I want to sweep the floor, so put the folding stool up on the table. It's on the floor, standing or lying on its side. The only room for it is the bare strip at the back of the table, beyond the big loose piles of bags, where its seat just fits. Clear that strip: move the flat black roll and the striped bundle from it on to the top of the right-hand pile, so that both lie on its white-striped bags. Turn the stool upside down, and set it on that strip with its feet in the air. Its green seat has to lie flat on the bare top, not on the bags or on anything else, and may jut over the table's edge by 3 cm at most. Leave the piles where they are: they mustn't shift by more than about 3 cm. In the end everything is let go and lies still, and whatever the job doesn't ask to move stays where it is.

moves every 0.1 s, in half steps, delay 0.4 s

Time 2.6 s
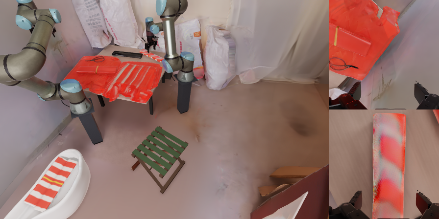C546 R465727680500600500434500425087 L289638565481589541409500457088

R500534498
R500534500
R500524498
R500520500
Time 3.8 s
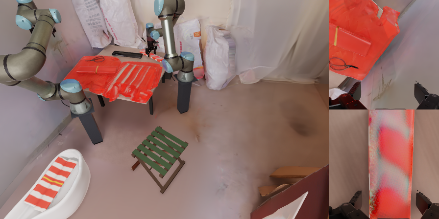C546 R465739679500600499434499425087 L289638565481589541409500457088

R500500502500500500460
R500500500500500500460
R500500500500500500460
R500500500500500500460
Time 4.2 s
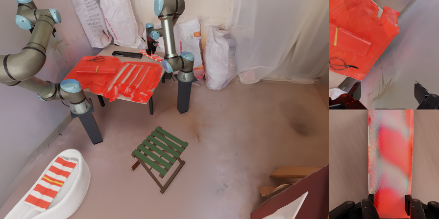C546 R465739679500600499434499425041 L289638565481589541409500457088

hold
hold
hold
hold
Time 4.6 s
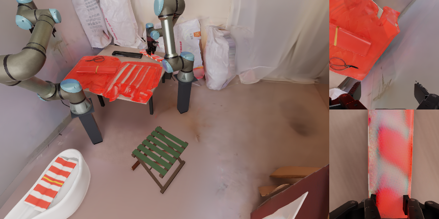C546 R465739679500600499434499425040 L289638565481589541409500457088

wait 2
R500488500
R500476500
R500464500
R500462502
R500464502
R500464502
R500464502
R500468502
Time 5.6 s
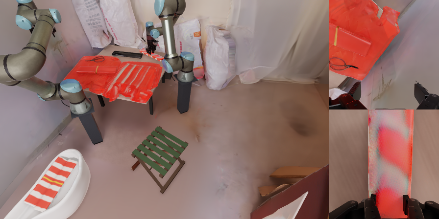C546 R465734679500600499434499425040 L289638565481589541409500457088

R499468504
R500466502
R499462504
R500464502
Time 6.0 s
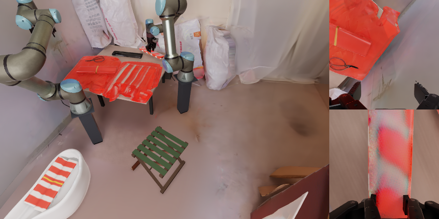C546 R465728679500600499434499425040 L289638565481589541409500457088

R500464502
R500464502
R500462502
R500468502
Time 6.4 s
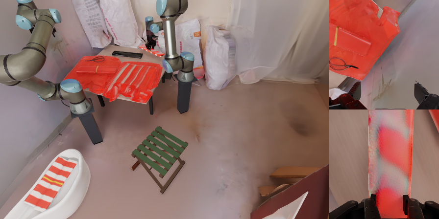C546 R465723679500600499434499425040 L289638565481589541409500457088

R500480502
R500492502
R500496502
hold
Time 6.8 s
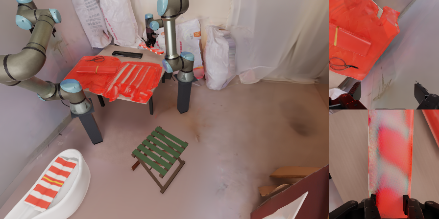C546 R465717679500600499434499425040 L289638565481589541409500457088

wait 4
R492500492500496500490
R472498464500480500490
R445496421500458500490
R423494375500436500490
R412494337500418500490
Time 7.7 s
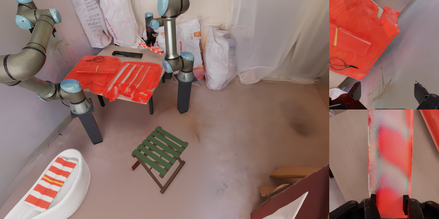C546 R465716679500600499434499425040 L289638565481589541409500457088

R411492306500402500490
R421494280500392500490
R438494263500386500490
R460498256500382500490
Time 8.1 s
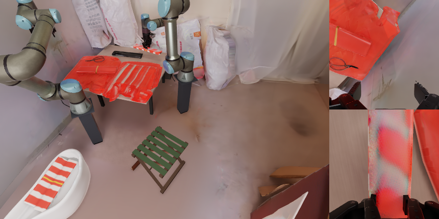C546 R451714656500600500470500404040 L289638565481589541409500457088

R484498258500382500490
R510502270500386500490
R528502291500394500490
R539504320500404500490
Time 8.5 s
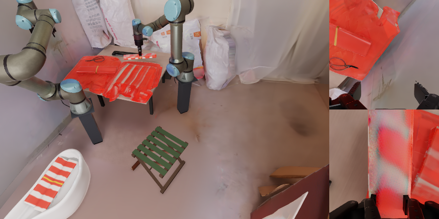C546 R441713620500600500532500405040 L289638565481589541409500457088

R541504354500420500490
R538504392500440498490
R527504432500462498490
R513504470500484498490
